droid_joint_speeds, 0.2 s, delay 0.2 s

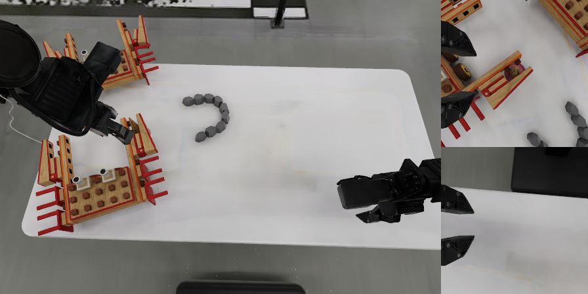R joints -85 -66 104 -137 -7 62 60, 330 -245 119, 0 0 -100, 99 14 0, 34. L joints 71 123 66 -85 122 69 29, 478 350 170, 15 6 -99, -29 -95 -10, 55. Camera 213 86 740, 39 1 -92, 2 -100 0

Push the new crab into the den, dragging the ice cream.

[0.00, 0.00, 0.00, 0.00, 0.00, 0.00, 0.00, 0.67, -0.11, -0.51, -0.17, -0.34, 0.77, -0.43, 0.77, 0.12]
